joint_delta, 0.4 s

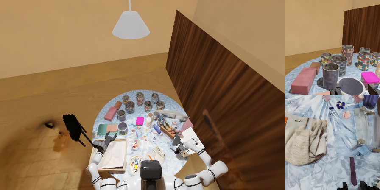R joints 19 75 -111 -93 -113 -77 155, 304 -307 81, 11 14 -98, 76 -65 0, 32. L joints 9 -121 56 104 103 62 -120, 426 313 245, 92 -29 -28, -30 -95 2, 62. Camera -46 60 1306, 67 -3 -74, -3 -100 1

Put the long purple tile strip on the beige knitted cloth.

R494479514541531508439501
